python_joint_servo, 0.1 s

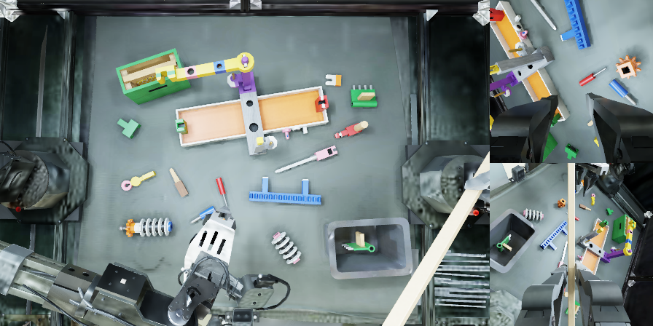R joints -4 -65 32 4 78 134, -6 -299 339, -2 69 -72, 73 50 46, 8. L joints -24 16 -2 32 76 -9, -70 37 158, 46 -23 -86, -79 33 -51, 29. Camera -5 -7 717, 7 1 -100, 1 -100 0
right.servo_j([-0.071, -1.127, 0.550, 0.061, 1.353, 2.347])
right.gripper.move(0.008)
left.servo_j([-0.425, 0.272, -0.029, 0.550, 1.331, -0.161])
left.gripper.move(0.029)

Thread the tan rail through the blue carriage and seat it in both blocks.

right.servo_j([-0.058, -1.100, 0.546, 0.047, 1.346, 2.344])
right.gripper.move(0.000)
left.servo_j([-0.334, 0.268, 0.024, 0.382, 1.179, -0.092])
left.gripper.move(0.037)
